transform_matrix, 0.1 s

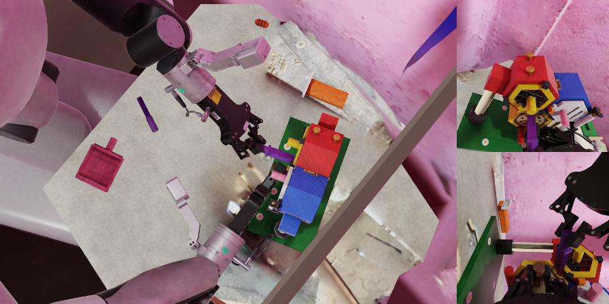R 489 4 93, 33 94 1, -1 -1 100, 15. L 438 34 132, 80 -34 -50, -5 -86 51, 12. Camera 459 -202 1343, -5 17 -98, 96 29 0
right matrix: -0.942 -0.014 0.334 0.489 0.335 -0.005 0.942 0.004 -0.012 1.000 0.010 0.093; gripper: 0.015
left matrix: 0.600 -0.053 0.798 0.438 0.379 -0.860 -0.342 0.034 0.704 0.508 -0.496 0.132; gripper: 0.012

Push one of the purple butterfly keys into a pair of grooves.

right matrix: -0.943 -0.014 0.334 0.489 0.334 -0.006 0.943 0.004 -0.011 1.000 0.010 0.093; gripper: 0.000
left matrix: 0.597 -0.057 0.800 0.441 0.374 -0.863 -0.341 0.035 0.709 0.503 -0.494 0.132; gripper: 0.000
